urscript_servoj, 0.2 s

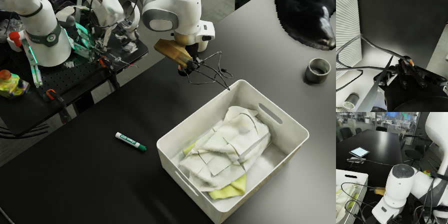R joints 31 23 9 -135 -11 162 -51, 396 343 95, 5 4 -100, -99 -16 -6, 8. Camera 1005 -240 1101, -43 34 -84, 63 78 0
servoj([0.5345, 0.4046, 0.1555, -2.3594, -0.1837, 2.8203, -0.8925])
rq_move(233)

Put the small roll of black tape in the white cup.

servoj([0.6275, 0.2663, 0.1962, -2.4407, -0.1931, 2.8665, -0.7982])
rq_move(254)
